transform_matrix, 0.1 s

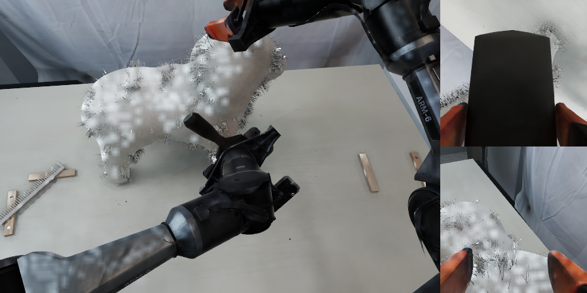R 435 -79 409, 54 67 -50, 81 -58 10, 59. L 316 -93 201, 75 -11 -66, -35 77 -53, 68. Camera 1 0 701, 55 -11 -83, -14 -99 3
right matrix: 0.225 0.809 0.543 0.435 0.458 -0.580 0.674 -0.079 0.860 0.097 -0.501 0.409; gripper: 0.059
left matrix: -0.565 -0.351 0.746 0.316 -0.627 0.771 -0.112 -0.093 -0.536 -0.531 -0.656 0.201; gripper: 0.068

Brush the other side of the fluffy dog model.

right gripper: 0.060
left matrix: -0.566 -0.293 0.771 0.318 -0.576 0.809 -0.114 -0.097 -0.590 -0.509 -0.627 0.204; gripper: 0.028
